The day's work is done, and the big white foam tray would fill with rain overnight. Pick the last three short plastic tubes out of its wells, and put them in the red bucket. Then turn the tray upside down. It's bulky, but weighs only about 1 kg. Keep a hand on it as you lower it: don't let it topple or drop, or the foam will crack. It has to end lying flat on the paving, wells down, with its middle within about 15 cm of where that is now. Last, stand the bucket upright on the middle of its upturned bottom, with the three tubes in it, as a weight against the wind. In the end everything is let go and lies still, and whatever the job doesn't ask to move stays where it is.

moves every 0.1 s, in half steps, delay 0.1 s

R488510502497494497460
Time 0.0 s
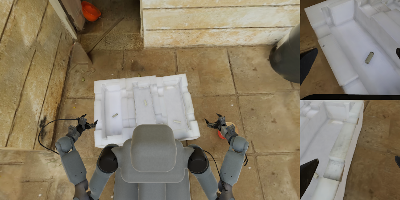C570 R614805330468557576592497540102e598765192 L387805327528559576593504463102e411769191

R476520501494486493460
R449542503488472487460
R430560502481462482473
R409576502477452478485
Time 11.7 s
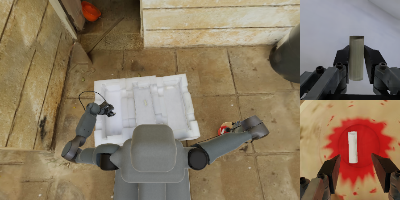C570 R672863309512597522587500451045e633704285 L413864347534593512559489420019e378765253

R478396489501498503500e483398484 L503380497501498496490
R472398495503496503500 L520384499500496494490
R453410505504492506500 L556406501501492487490
R434422510504488510500 L582422505502488484490
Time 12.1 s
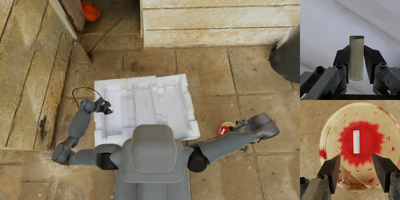C570 R667843309510597524589502454045e629685284 L416842348538592514562486423019e371753251

R408444521507484514500 L616450506502486479490
R396458529509480514500 L622472501499486480490
R381474534509480516500e487466488 L637490497498486478490
R379480540509480516500e493476484 L641492503500484478490
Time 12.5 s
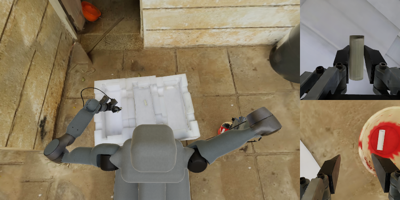C570 R644833316495595530594515469045e623674285 L444834351551583522570475433019e368746256

R374482545510480517500 L647490503501484477490e515536527
R376480547510478517500 L650488502501486477490
R374482545510478517500 L647488503501486477490
R376482545510480517500 L649488504500484474490
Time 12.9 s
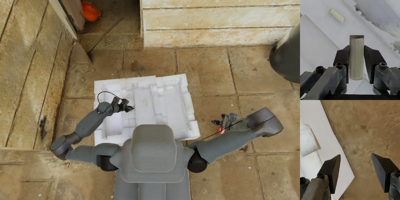C570 R623830324481592535595526482045e622672284 L470833353560575529573465441019e373755260

R374482545509480516500 L646486507500482474490
R374480545511478515500e510504487 L646486507500482474490e554574522
R375480543511478515500e515512484 L647486505501484475490e557568525
R377480543509480516500 L645488504501484477490
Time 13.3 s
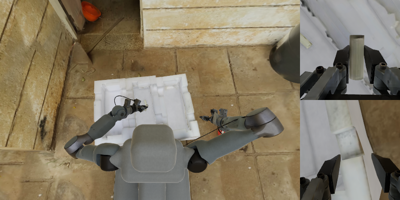C570 R599826332466587537593537499045e622673284 L499830356567563539573453451019e385773262

R376480545510478517500 L647488503500484474490
R378482542510478517500 L644490501500484474490
R380484541509480516500 L639496504498482478490
R380484541509480514500e518540509 L640496504498482478490e610568501
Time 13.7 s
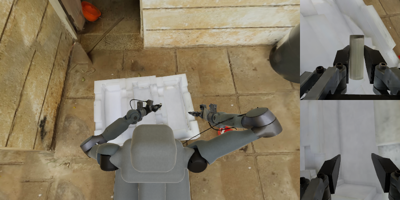C570 R575822342451579537587547515045e624677286 L529827358571550549570440460019e403788264

R397496536508484512500e516548513 L626496503498484478490
R411504533506488511500 L607502502499486482490
R435522528502492505500 L573504501498490488490
R451534526 L550504498499496493490
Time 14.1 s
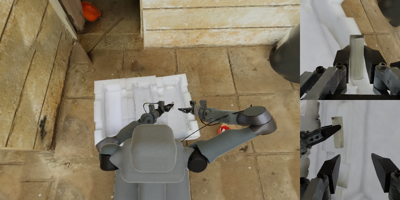C570 R557823348442574535582552525045e625685291 L551825359572541556564431467019e421797264

R463538522 L521504502
R471534519e494538532 L509502499
R482526512e499530519
R487514510
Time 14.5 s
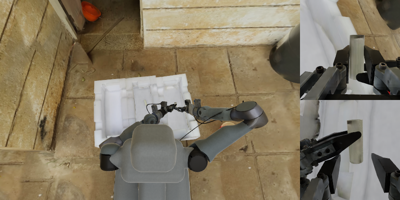C570 R551831351442574534582552525045e623692298 L553826360572540557564431468019e425799264

R494506509 L503498497
R497500507 L501500496
R499496508
R497496507
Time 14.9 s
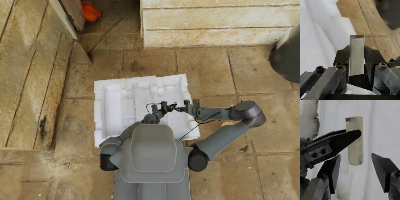C570 R550832351442574534582552525045e623693299 L553826360572540557564430468019e425799264

R497496507
R497496507
R498496506
R498496506
R498496506
R498496506
R500496506
R500496506
R500496506502500501460
R500496506502500501460
R500498504502500501466
R499498502502500501481
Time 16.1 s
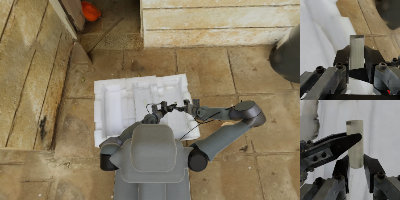C570 R550831352442574534582552525019e623693299 L553826360572540557564430467019e425799264

R499498502502500501481
R499498502502500501481
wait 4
L500500500500500500540
L500500500500500500540
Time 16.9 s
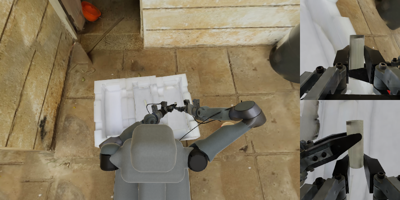C570 R550831352442574535582552525019e623693299 L553826360572540557564430467024e424799264

L500500500500500500540
L503500499500500500540
L503500499500500500540
L503500499500500500533
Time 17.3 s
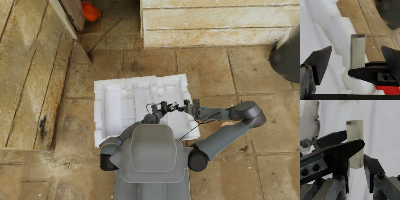C570 R550831352442574535581552526019e623693299 L553827360571541557565431468089e424799264

L503498499501500498518
L509490495500502496508
L511486494
L511486494
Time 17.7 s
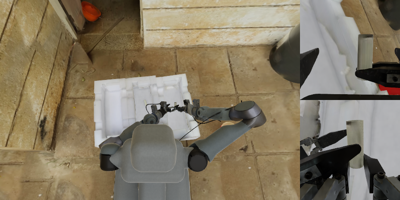C570 R550831352442573535581552526019e623693299 L552828360571541557565431469099e424799264

L511486494
L504482489503500499500
L496478483502500501500
R514504497499500497490 L472472478500498504500
